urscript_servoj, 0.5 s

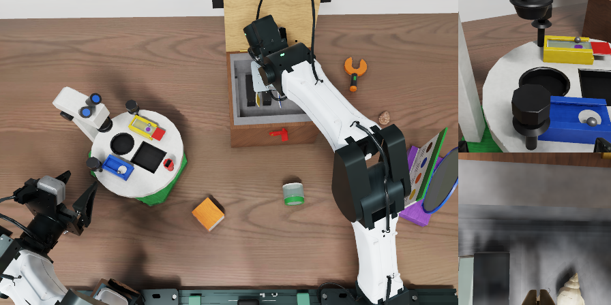R joints 26 128 109 -46 17 16, 505 -71 117, 49 -10 -87, 5 -99 14, 2. L joints 59 64 26 -25 73 62, 234 333 176, 89 -37 -26, -38 -93 1, 60. Camera 19 23 914, 35 2 -94, 0 -100 -2
servoj([0.4488, 2.2349, 1.9096, -0.8080, 0.2941, 0.2764]) # right
rq_move(250) # right
servoj([1.0214, 1.1237, 0.4562, -0.4418, 1.2664, 1.0882]) # left
rq_move(88) # left

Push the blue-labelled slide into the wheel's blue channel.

servoj([0.6056, 1.7302, 1.4254, -0.7221, 0.4407, 0.1973]) # right
rq_move(255) # right
